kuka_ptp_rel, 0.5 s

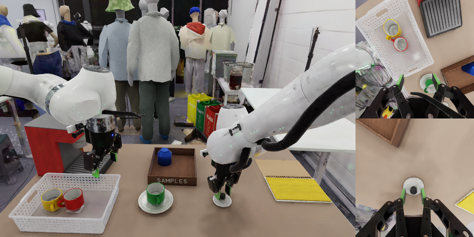R joints 0 -6 29 -142 4 137 -4, 411 -196 39, -1 0 -100, 50 -86 -1, 45. L joints -43 -24 11 -141 14 120 -104, 384 214 163, 10 7 -99, 91 -41 6, 80. Camera -240 -25 624, 92 0 -40, 1 -100 1

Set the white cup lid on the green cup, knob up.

R: PTP_REL {A1 -0.07, A2 0.49, A3 0.07, A4 -0.14, A5 -0.27, A6 0.57, A7 0.18}
R: GRIP(45.0)
L: PTP_REL {A1 1.68, A2 -0.34, A3 2.47, A4 1.05, A5 -3.19, A6 -2.37, A7 -0.01}
L: GRIP(80.0)
